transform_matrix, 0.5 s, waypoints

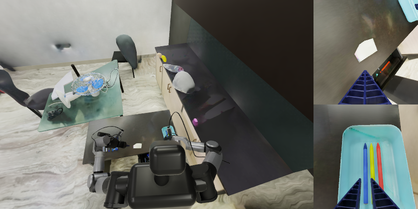R 442 -123 41, 62 10 -78, 17 -98 1, 20. L 363 257 83, 19 -61 -77, -43 -75 50, 0. Camera -101 28 1259, 62 -4 -78, -6 -100 0
right matrix: 0.764 0.175 0.621 0.442 0.141 -0.985 0.104 -0.123 0.629 0.008 -0.777 0.041; gripper: 0.020
left matrix: 0.881 -0.431 0.194 0.363 -0.234 -0.754 -0.613 0.257 0.410 0.495 -0.766 0.083; gripper: 0.000

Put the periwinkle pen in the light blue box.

right matrix: 0.764 0.173 0.622 0.443 0.138 -0.985 0.105 -0.121 0.630 0.006 -0.776 0.043; gripper: 0.021
left matrix: 0.882 -0.430 0.195 0.363 -0.232 -0.754 -0.614 0.257 0.411 0.496 -0.765 0.083
